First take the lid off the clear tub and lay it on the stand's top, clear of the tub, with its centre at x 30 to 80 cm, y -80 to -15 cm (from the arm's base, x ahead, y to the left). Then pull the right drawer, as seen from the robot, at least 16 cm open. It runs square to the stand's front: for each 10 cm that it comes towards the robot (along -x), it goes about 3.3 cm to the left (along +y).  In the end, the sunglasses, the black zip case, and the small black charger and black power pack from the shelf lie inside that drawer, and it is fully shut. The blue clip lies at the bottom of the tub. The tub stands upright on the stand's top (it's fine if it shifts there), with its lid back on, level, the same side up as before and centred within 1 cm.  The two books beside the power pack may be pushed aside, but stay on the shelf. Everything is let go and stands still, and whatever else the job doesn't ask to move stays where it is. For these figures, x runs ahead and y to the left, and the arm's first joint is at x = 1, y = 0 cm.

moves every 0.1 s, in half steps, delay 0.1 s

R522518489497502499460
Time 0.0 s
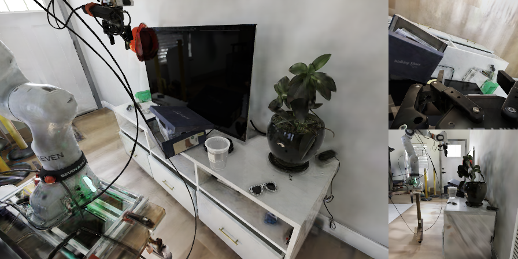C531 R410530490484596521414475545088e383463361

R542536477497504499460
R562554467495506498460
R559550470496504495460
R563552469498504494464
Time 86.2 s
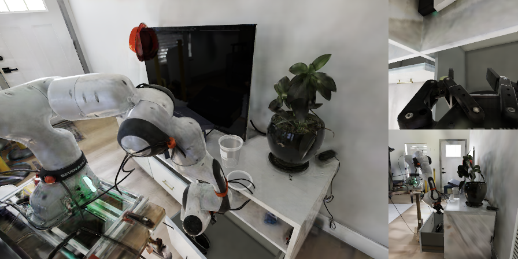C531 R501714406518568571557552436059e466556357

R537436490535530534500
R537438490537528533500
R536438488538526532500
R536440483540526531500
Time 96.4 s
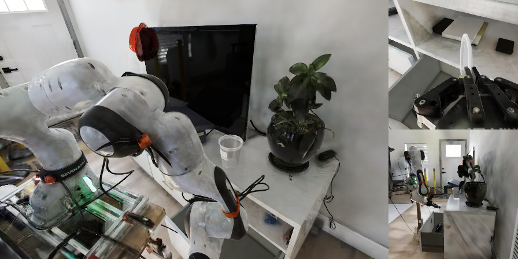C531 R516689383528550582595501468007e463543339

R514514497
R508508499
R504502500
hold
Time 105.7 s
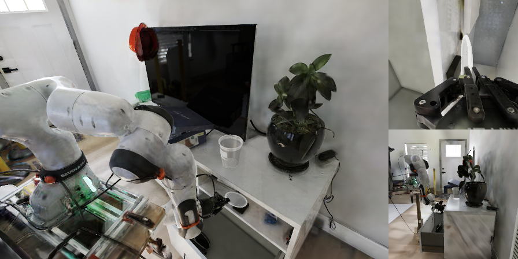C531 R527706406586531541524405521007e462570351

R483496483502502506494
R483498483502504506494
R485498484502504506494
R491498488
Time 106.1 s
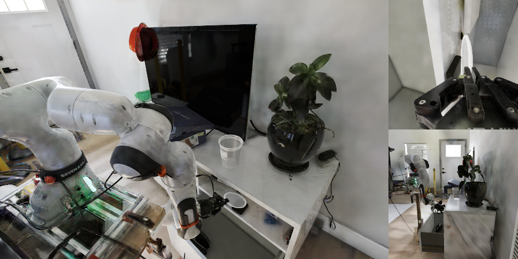C531 R525705405585532542525405521007e462568352

R495500493
R499500496
hold
hold
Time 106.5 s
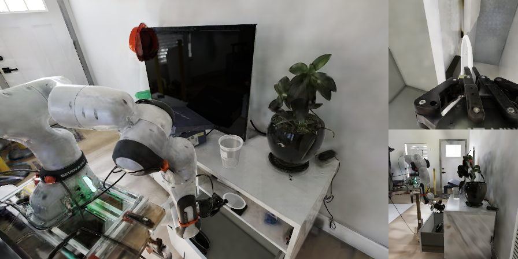C531 R524705404585533541527406520007e463566353

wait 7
R515480494
R528458489504502499494
R554458472506504498494
R575460462510506498494
R589468454512506497494
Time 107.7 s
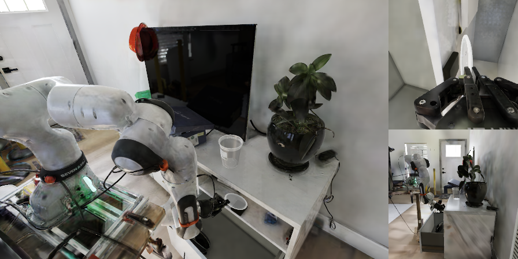C531 R529702401586532539527405517007e463565352

R571480468510502498494
R572490470510500498494
R574498471510498498494e498516512
R585504464512498497494e496528517
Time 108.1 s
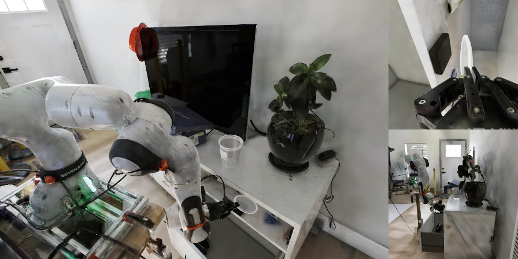C531 R539700394589529536527404511007e463565351

R568506477510496498494
R571510483510494498494
R570512485510494498494
R573514484507496497494
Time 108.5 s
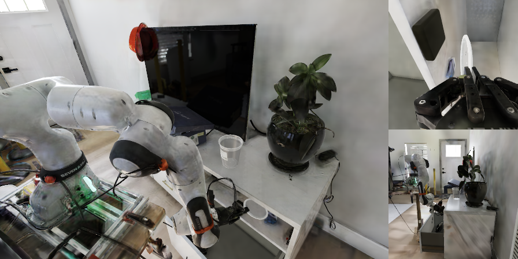C531 R547700387590527535527404505007e463567351

R569514484507496497494
R550512495505494496494
R544510502503492501494e497526531
R539508506500492504494e501516534
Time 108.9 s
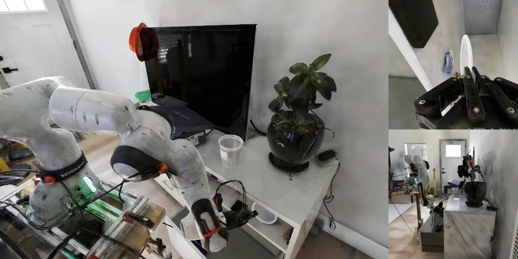C531 R556701383591525534527404501007e462571353

R540506508496490506494
R542500509496492506494
R539500506496494506494
R534500504496496506494
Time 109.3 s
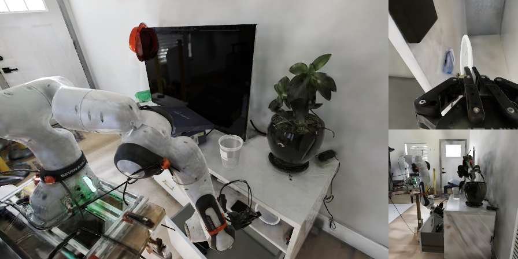C531 R560702383589528536530404502007e462572355

R531500503495496504494
R530500501497496503494
R527500502
R521502505
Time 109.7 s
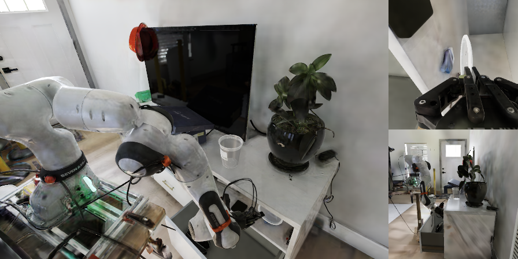C531 R562702382588530536531405503007e462572356

R516502507
R512504508
R510504509
R510504509
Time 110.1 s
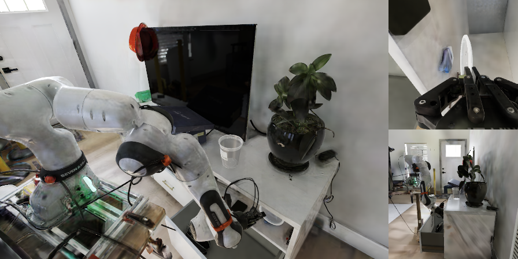C531 R563702382588530535532405502007e462572357

R510502509
R507500506
R503500503
hold
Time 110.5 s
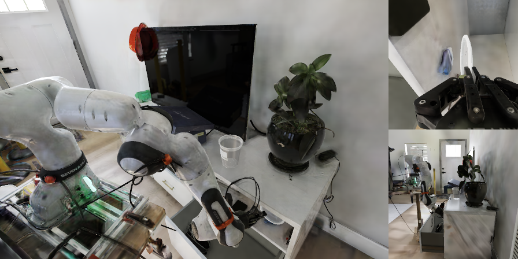C531 R565702383588531536532405504007e462573358

hold
hold
hold
hold
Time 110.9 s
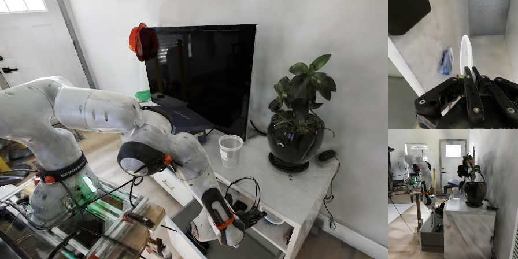C531 R565702383588531537532405504007e462573358

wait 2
R500508500499502503494
R501516504498502505494
R498520501498502507494
R496522501498502505494
